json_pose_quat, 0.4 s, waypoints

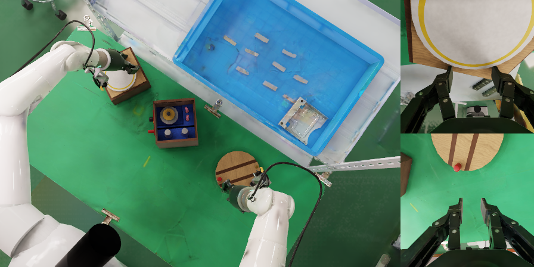R 394 -206 189, -6 20 -98, -33 -93 -17, 28. L 581 380 87, 38 -4 -92, 9 100 0, 60. Camera 329 -141 1539, 13 10 -99, 60 -80 0
{"right": {"position": [0.394, -0.206, 0.189], "rotation": [0.095, -0.981, 0.163, 0.045], "gripper": 0.028}, "left": {"position": [0.581, 0.380, 0.087], "rotation": [0.194, 0.046, 0.980, -0.012], "gripper": 0.060}}

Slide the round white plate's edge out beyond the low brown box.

{"right": {"position": [0.393, -0.206, 0.189], "gripper": 0.030}, "left": {"position": [0.557, 0.386, 0.087], "rotation": [0.195, 0.046, 0.980, -0.009]}}
